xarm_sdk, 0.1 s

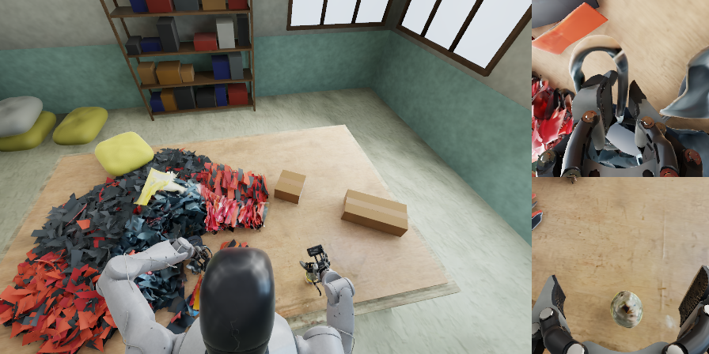R 405 -297 210, 77 29 -56, 35 -94 0, 121. L 469 289 51, 27 -27 -92, -65 65 -38, 11. Camera -44 -65 1324, 66 0 -75, 2 -100 1
right.set_servo_cartesian([405.2, -296.5, 210.4, -179.6, -55.8, 20.1])
right.set_gripper_position(850)
left.set_servo_cartesian([469.1, 288.6, 50.9, -157.4, 0.0, -135.0])
left.set_gripper_position(75)

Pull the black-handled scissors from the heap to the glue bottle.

right.set_servo_cartesian([380.8, -328.7, 207.7, -180.1, -55.1, 25.1])
left.set_servo_cartesian([463.8, 294.6, 77.0, -147.4, -1.8, -135.1])
left.set_gripper_position(0)
